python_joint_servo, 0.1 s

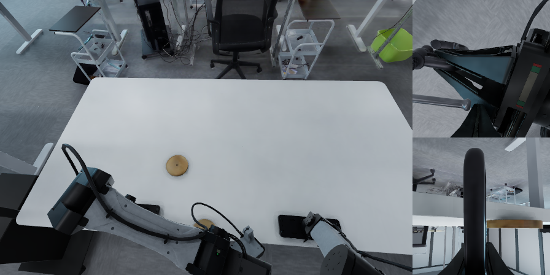R joints 142 118 64 -66 48 -54, -117 -60 35, 71 38 -58, -49 87 -2, 13. L joints -107 100 74 -47 9 -63, -139 -49 101, -23 -23 -94, -67 -66 33, 0. Camera -81 1 723, 50 8 -86, 8 -100 -4
right.servo_j([2.484, 2.054, 1.123, -1.154, 0.836, -0.950])
right.gripper.move(0.013)
left.servo_j([-1.872, 1.748, 1.293, -0.815, 0.155, -1.106])
left.gripper.move(0.000)

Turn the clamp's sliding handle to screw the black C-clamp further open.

right.servo_j([2.484, 2.053, 1.125, -1.155, 0.853, -0.950])
right.gripper.move(0.000)
left.servo_j([-1.867, 1.762, 1.293, -0.809, 0.171, -1.106])
